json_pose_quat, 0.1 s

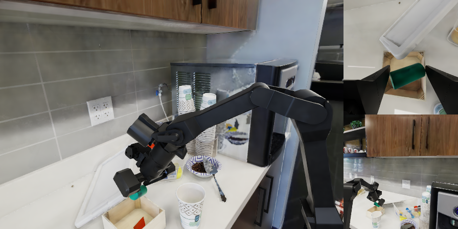R 438 179 136, 54 19 -82, 5 -98 -20, 61. Camera 43 453 513, 64 -70 -32, -75 -66 -4
{"arm": {"position": [0.438, 0.179, 0.136], "rotation": [0.102, -0.953, 0.006, -0.284], "gripper": 0.061}}

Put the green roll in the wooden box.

{"arm": {"position": [0.442, 0.185, 0.125], "rotation": [0.085, -0.957, 0.028, -0.276], "gripper": 0.054}}
